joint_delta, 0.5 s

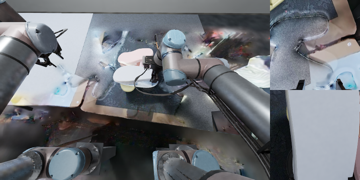R joints 92 -92 119 -126 -81 93, 465 -90 181, 14 14 -98, 99 0 15, 73. L joints 91 -99 105 -104 -90 -60, 461 419 307, 14 1 -99, -87 48 -12, 50. Camera 78 3 764, 44 1 -90, 2 -100 0

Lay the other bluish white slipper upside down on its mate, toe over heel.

R495496502502501495515 L500500500500500500501
